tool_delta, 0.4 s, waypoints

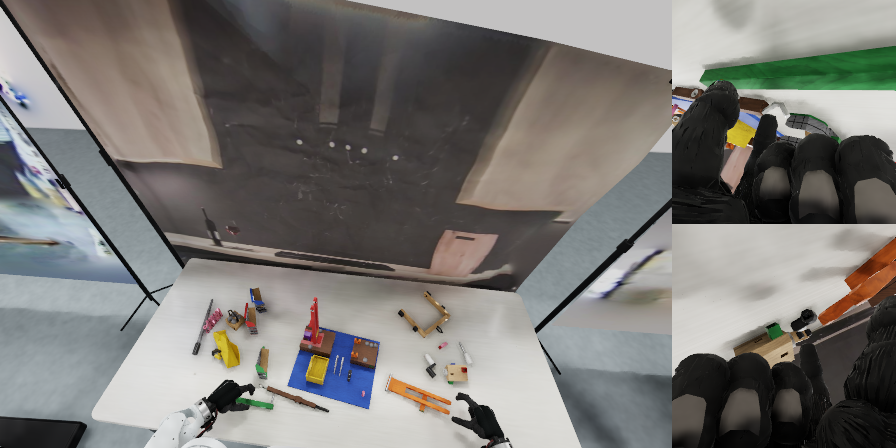R 439 1231 320, -84 37 38, -41 1 -91, 55, tips -19 -108 188, -19 -178 187, -4 -125 121, 9 -127 110, 20 -126 101. L -291 1237 351, 81 57 -14, 16 1 99, 29, tips 1 121 186, -3 167 185, 1 125 124, 13 124 111, 23 124 101. Camera 1274, 1 71 71, 100 -1 0

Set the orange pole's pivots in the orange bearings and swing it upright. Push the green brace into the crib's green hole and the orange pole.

R501500508500501501503t501500500i500500500l500500500 L500501507499499499504t501500500i500499500
